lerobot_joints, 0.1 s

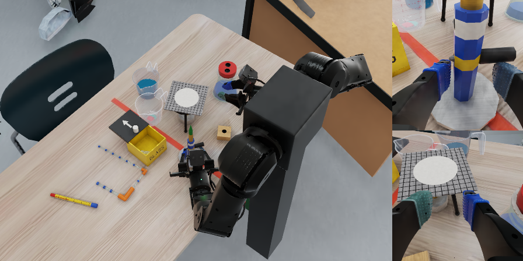R joints -11 56 -40 101 48 -15 23, 282 -188 156, 91 26 -31, 27 -96 0, 31. L joints -9 -19 59 48 -22 -2 -44, 257 -5 48, 71 -68 -18, -69 -72 1, 41. Camera -186 544 1206, 35 -44 -83, -78 -63 1
{"right_j1.pos": -10.9, "right_j2.pos": 56.0, "right_j3.pos": -39.8, "right_j4.pos": 100.9, "right_j5.pos": 48.5, "right_j6.pos": -15.4, "right_j7.pos": 23.4, "right_grip.pos": 33, "left_j1.pos": -9.1, "left_j2.pos": -19.4, "left_j3.pos": 58.6, "left_j4.pos": 48.2, "left_j5.pos": -22.2, "left_j6.pos": -2.3, "left_j7.pos": -43.9, "left_grip.pos": 45}

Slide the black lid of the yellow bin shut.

{"right_j1.pos": -11.7, "right_j2.pos": 57.1, "right_j3.pos": -38.0, "right_j4.pos": 97.9, "right_j5.pos": 51.3, "right_j6.pos": -14.1, "right_j7.pos": 24.6, "right_grip.pos": 34, "left_j1.pos": -4.6, "left_j2.pos": -27.7, "left_j3.pos": 57.7, "left_j4.pos": 58.9, "left_j5.pos": -23.3, "left_j6.pos": -0.9, "left_j7.pos": -39.9, "left_grip.pos": 45}
